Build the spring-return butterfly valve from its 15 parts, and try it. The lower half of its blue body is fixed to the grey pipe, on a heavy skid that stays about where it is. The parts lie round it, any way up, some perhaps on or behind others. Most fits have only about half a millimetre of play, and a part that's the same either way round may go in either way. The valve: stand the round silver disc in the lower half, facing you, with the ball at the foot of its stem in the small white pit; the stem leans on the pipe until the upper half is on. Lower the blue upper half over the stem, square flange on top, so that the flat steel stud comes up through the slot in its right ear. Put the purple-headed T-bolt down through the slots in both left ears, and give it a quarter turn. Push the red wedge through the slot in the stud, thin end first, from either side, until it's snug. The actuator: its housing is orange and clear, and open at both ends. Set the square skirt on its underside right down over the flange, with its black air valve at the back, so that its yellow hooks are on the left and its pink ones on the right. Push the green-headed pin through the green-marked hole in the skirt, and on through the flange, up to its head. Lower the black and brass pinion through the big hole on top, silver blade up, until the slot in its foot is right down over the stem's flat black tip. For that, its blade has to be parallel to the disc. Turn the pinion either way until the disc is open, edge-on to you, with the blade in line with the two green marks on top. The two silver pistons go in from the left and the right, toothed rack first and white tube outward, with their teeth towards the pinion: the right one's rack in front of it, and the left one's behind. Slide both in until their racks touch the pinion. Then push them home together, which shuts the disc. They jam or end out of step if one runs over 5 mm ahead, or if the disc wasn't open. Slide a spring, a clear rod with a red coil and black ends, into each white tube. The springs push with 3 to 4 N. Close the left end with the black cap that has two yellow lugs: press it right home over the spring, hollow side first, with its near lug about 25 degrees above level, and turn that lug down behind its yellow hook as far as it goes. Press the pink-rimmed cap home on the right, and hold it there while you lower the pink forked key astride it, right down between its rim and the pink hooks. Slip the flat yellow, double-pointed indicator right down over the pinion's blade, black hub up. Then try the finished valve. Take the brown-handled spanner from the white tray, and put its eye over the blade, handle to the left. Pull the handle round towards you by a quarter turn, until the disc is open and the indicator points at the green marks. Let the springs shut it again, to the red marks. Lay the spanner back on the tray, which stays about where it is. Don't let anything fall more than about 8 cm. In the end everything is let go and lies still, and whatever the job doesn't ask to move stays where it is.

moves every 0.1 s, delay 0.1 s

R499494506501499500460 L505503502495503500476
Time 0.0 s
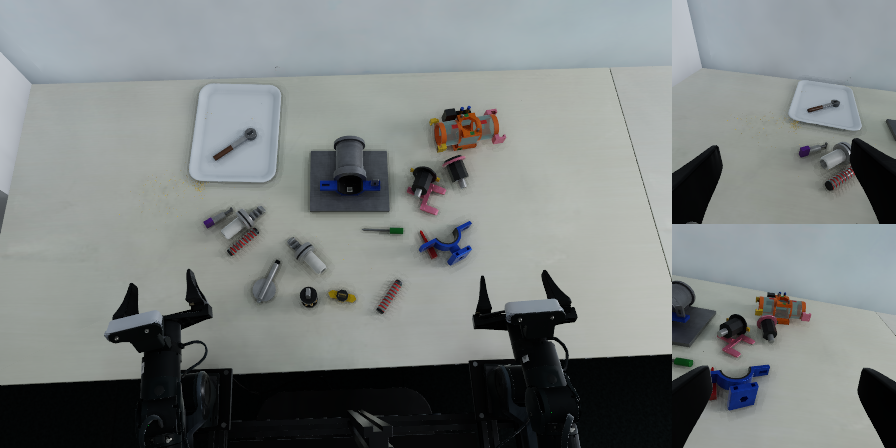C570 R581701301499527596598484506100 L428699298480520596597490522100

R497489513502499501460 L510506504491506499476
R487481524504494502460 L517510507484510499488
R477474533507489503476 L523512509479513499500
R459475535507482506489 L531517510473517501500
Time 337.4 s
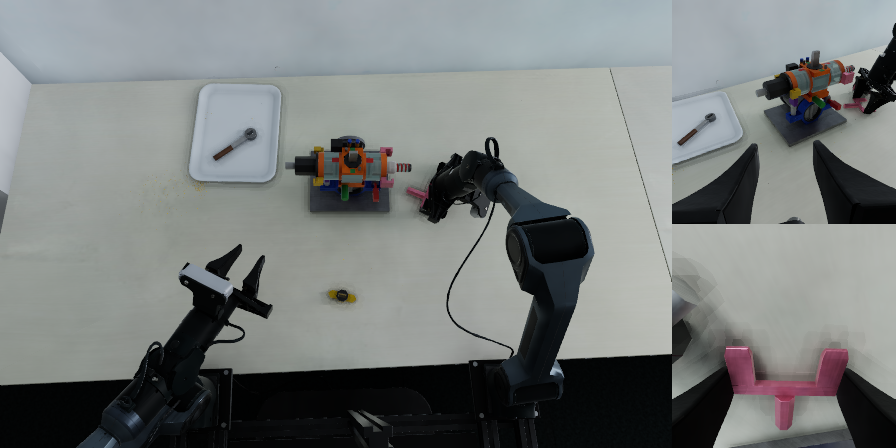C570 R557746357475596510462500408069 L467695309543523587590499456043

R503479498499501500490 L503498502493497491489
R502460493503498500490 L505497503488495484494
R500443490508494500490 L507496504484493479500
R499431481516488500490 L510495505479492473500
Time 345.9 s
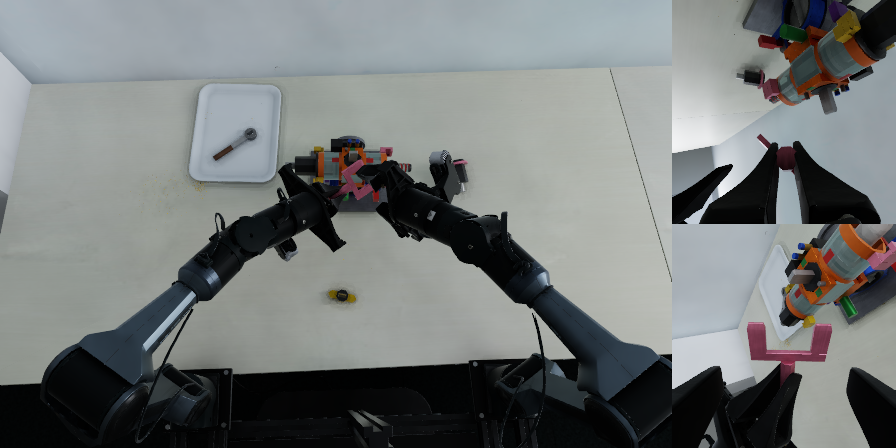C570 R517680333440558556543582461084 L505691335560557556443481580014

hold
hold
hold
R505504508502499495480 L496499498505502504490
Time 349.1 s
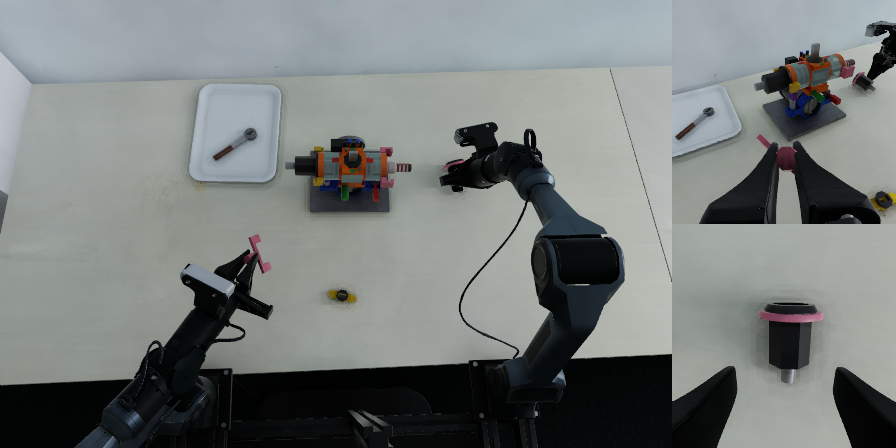C570 R574732363491594532597501524065 L467697309543526586590499455014

L499494501503500499490
L499495502
L499495502
L499495502
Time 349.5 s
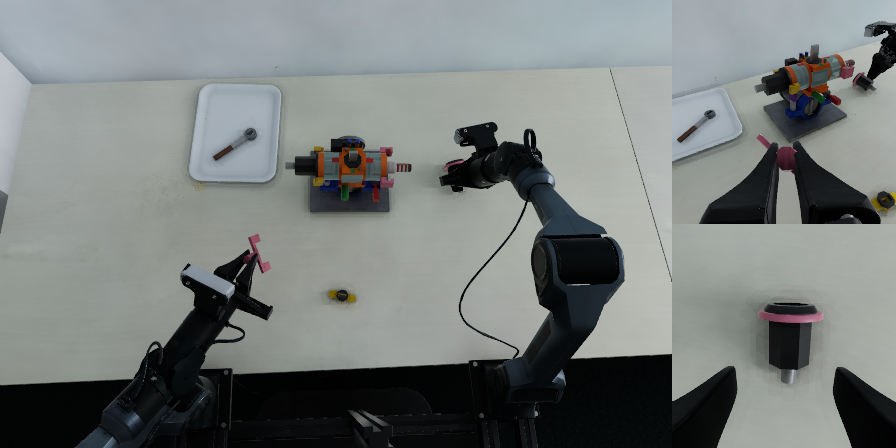C570 R574732363491594532597501524065 L467696309544525586589500455014

L499497501
L499498501
hold
hold
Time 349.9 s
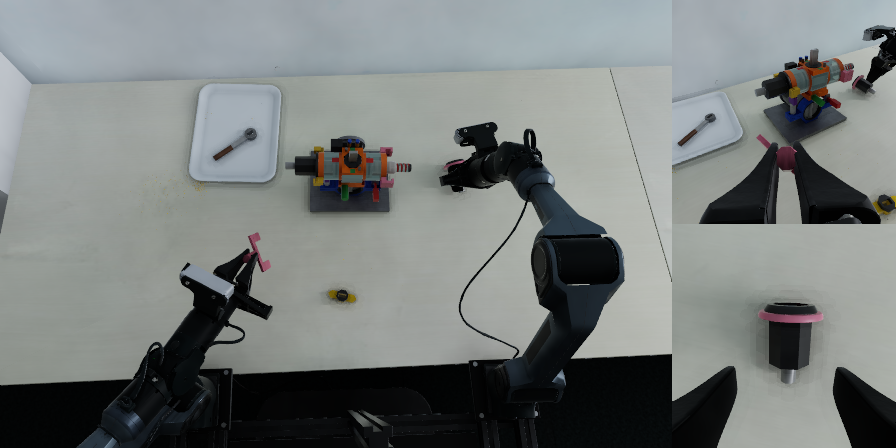C570 R574732363491594532597501524065 L467696309544524587589500455014

hold
hold
hold
hold
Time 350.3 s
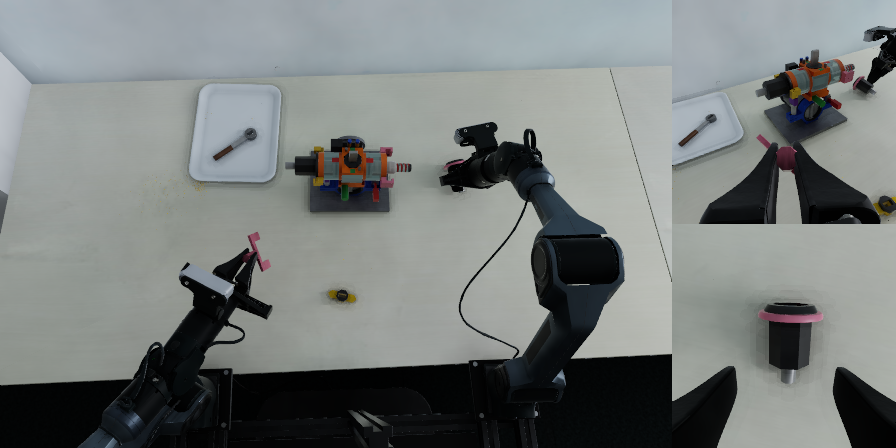C570 R574732363491594532597501524065 L467696309544523587589500455014

R500511504
R500519508
R500521509500501500500
R499518508
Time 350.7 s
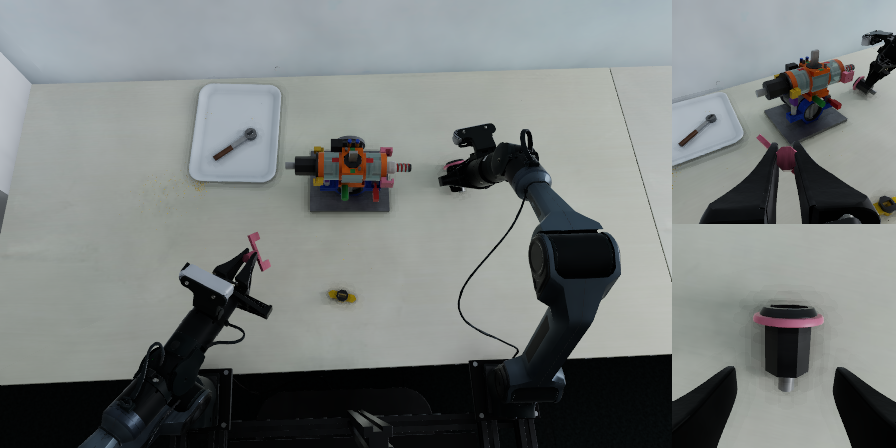C570 R574735365492594532597501523065 L467696309544523587589500455014

R498514507
R498512506
R498510505
R498508504
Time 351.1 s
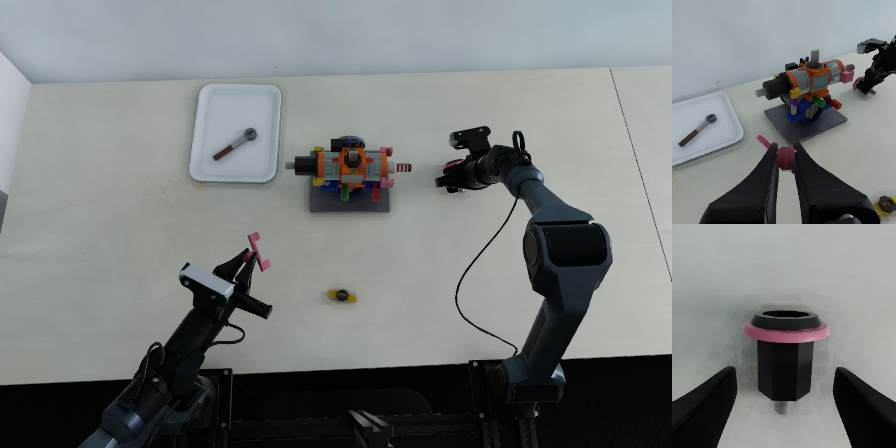C570 R574741367492595532597500523065 L467696309544523587589500455014

R498507504
R497506504
R497507504
R497505503
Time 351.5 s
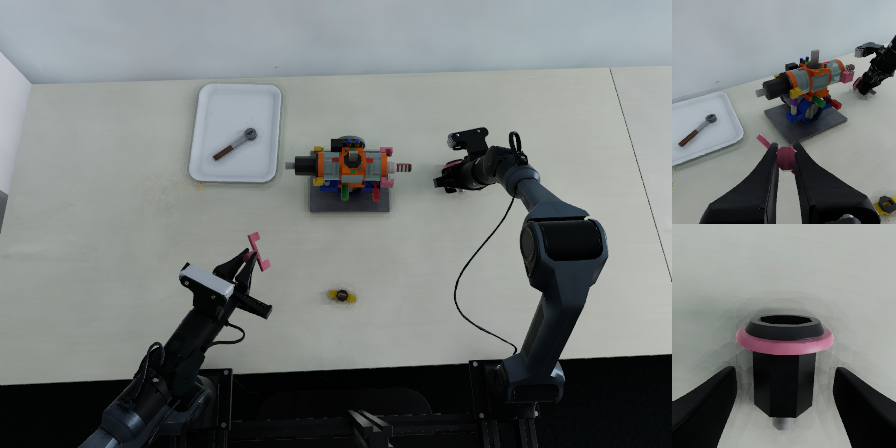C570 R574744368493595532597500523065 L467695309544523587589500455014

R498503502
hold
hold
hold
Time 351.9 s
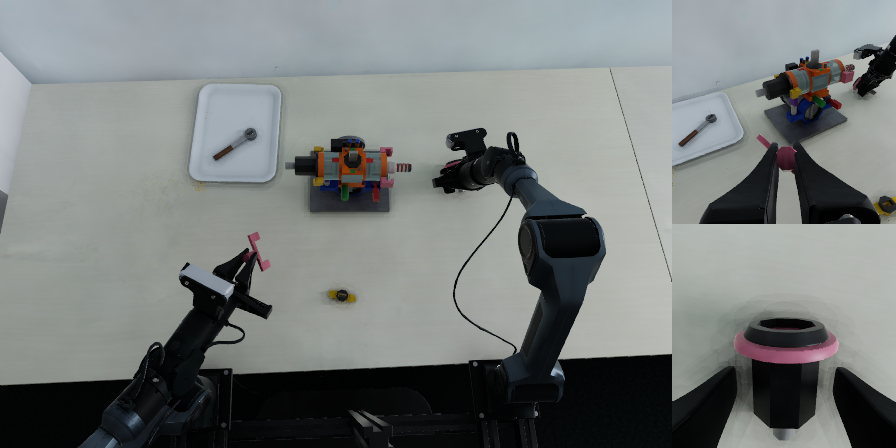C570 R573745368493595532597500523065 L467695309544523587589500455014

hold
hold
hold
R500500500501499500460
